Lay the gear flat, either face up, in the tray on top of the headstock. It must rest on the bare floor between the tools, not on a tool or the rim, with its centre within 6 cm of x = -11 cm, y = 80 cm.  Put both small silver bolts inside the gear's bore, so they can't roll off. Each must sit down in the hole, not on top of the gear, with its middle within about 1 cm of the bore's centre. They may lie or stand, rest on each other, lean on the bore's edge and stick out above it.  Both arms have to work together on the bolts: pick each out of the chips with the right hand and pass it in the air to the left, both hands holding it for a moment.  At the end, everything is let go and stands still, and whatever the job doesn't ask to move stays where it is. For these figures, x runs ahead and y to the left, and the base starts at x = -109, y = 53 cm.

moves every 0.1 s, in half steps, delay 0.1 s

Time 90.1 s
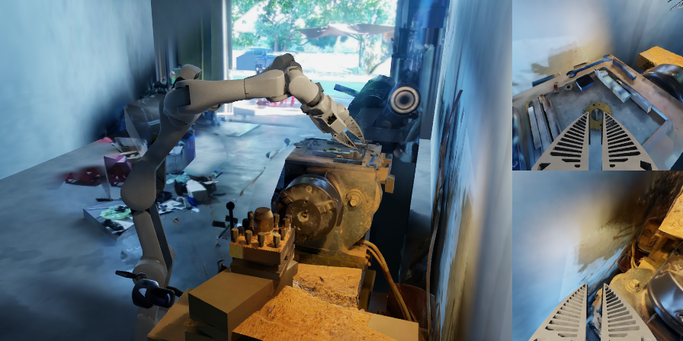C520 R592612620568566533430571503024e453579598 L584637745545569444423499436021e486593840 E500527

L502498496
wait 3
R502518496498500502500e504502500
R507568483495502510500e516502503
R510636467488504523500e535504507
R502702452481506534500e551506512
R488748445475506540500e563514515
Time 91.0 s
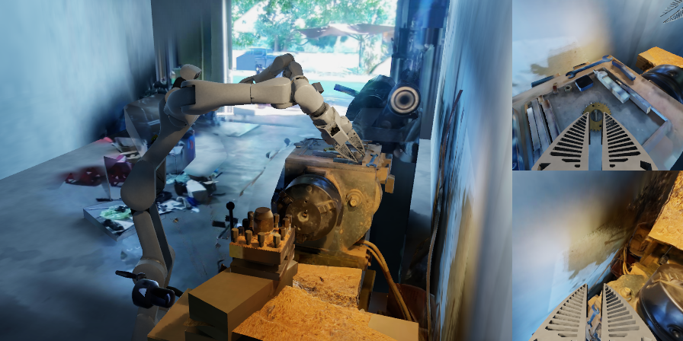C520 R593634615560576526421562501024e460580600 L584637745545569444423499437021e487593840 E500527

R466774442469502544500e574526520
R444786444467498547500e582542526
R420786450468494549500e583556530
R404770457469492546500e579566532
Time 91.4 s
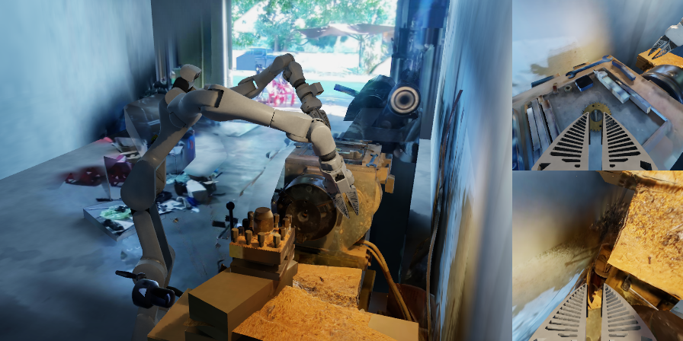C520 R586679605537592511408538491024e471585603 L584637745545569444423499437021e487593840 E500527

R397742468473488540500e567572531
R402702477479486534500e552568528
R417650486486488527500e538558525
R445592494491492517500e523538516
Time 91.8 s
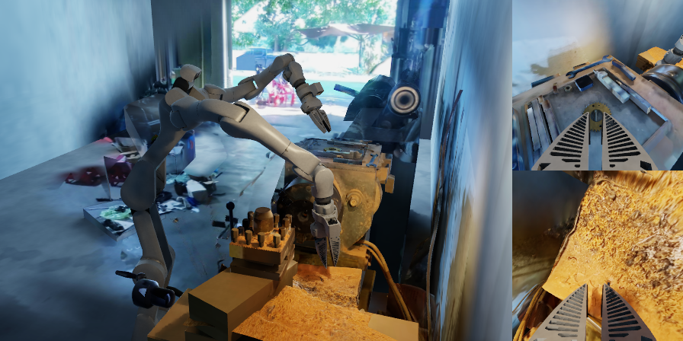C520 R568722599513599496403512480024e483597609 L585637745545569444423499437021e487593840 E500527

R476542498494496506500e509518507
R494514496
R500506500
R500506498
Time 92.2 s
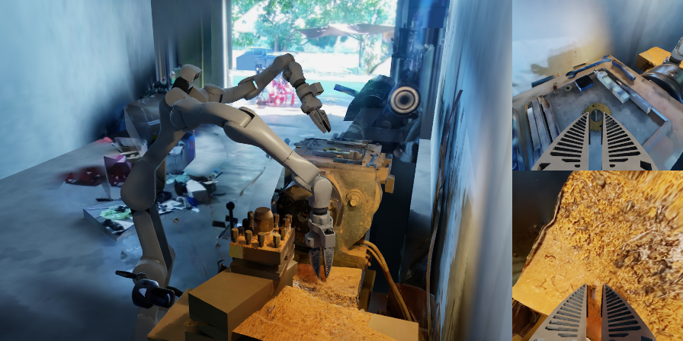C520 R563730599508599494403506478024e485600610 L585637745545569444423499437021e487593840 E500527

R500506498
R500504498
hold
hold
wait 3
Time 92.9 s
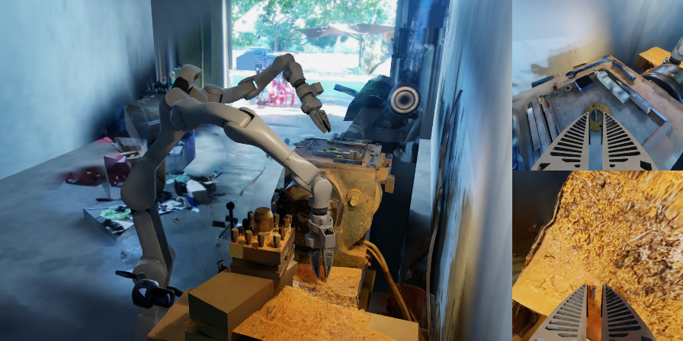C520 R563730599508599494403506477024e485601610 L585637745545569444423499437021e487593840 E500527

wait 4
R500502500
R502504500502502500500
R504504500
R500506502
R500506506502502502500
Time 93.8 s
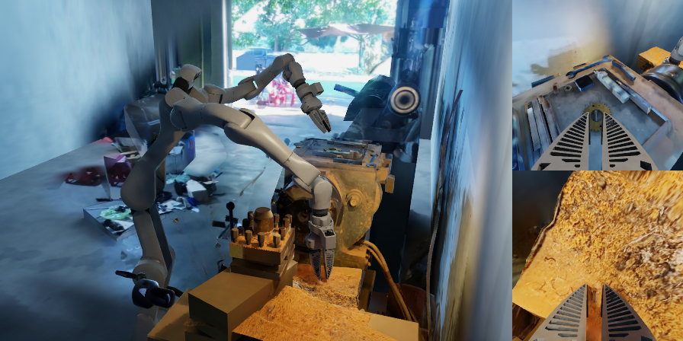C520 R564731598508599493403507478024e486602611 L585637745545569444423499437021e487593840 E500527

R502504506
R500504504502504502500
R498504506
R498504504
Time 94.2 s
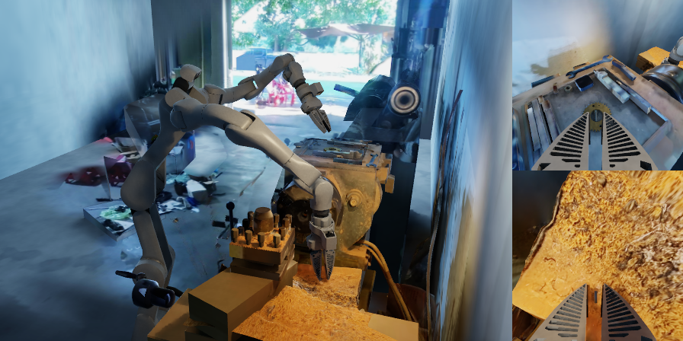C520 R565732598508600494402506479024e486603611 L585637745545569444423499437021e487593840 E500527

R498504502
R498506502
R498506504
R498506504
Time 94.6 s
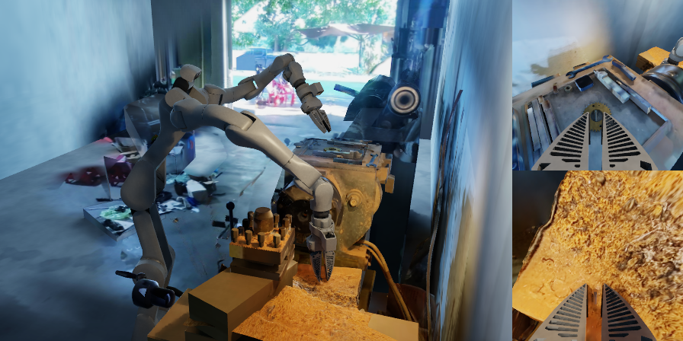C520 R564733598507600494402506480024e487604611 L585637745545569444423499437021e487593840 E500527

R500504504
R502504506
R502504506
R502506506
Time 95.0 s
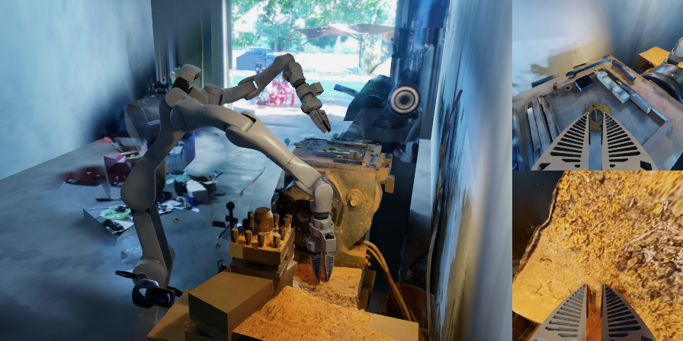C520 R564734598507600494402506480024e487605612 L585637745545569444423499437021e487593840 E500527

R502506506
R500502506
R500502506
R500504506
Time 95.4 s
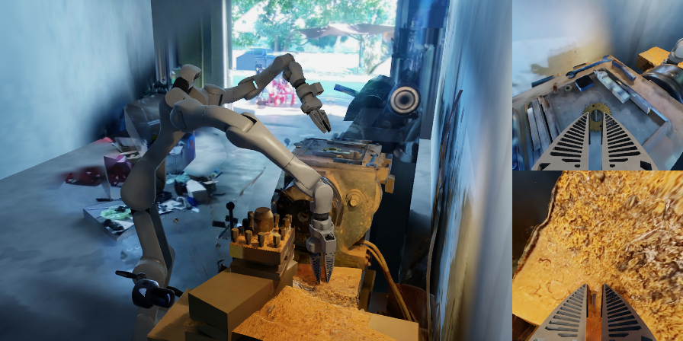C520 R564735598507600494402506480024e487605612 L585637745545569444423499437021e487593840 E500527

R500504504
R500500500
hold
hold
hold
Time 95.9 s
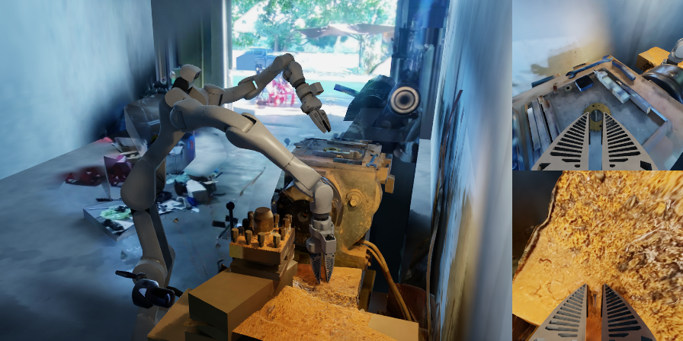C520 R564735598507600494402506480024e487606612 L584637745545569444423499437021e487593840 E500527

R500504502
R500506502
R500504502
R498504502498500500495
R498504502498500500495
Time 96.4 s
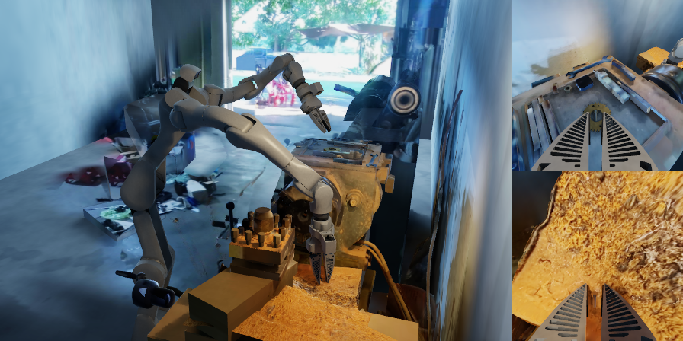C520 R564735598508600494402506480023e487606612 L584637745545569444423499437021e486593840 E500527

R498504502500498502490
R496504500500498502491
R496504500500500502493
R496502500500500502495
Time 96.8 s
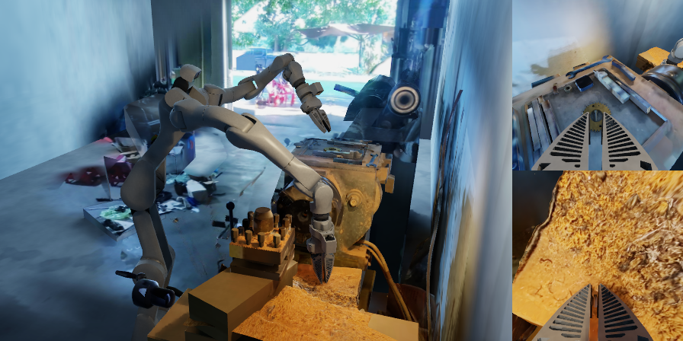C520 R565735598508599494402507480010e487606612 L584637745545569444423499437021e486593840 E500527

R496502500500500502495
R496502500500500502495
R496502500500500500495
R498502500500500500505
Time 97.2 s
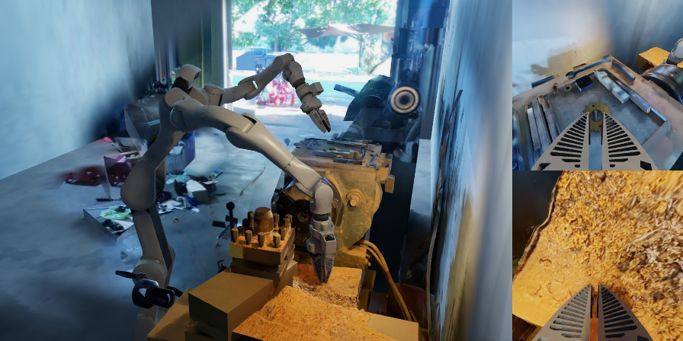C520 R565735598508600494402506480009e487606612 L584637745545569444423499437021e486593840 E500527

hold
hold
hold
hold
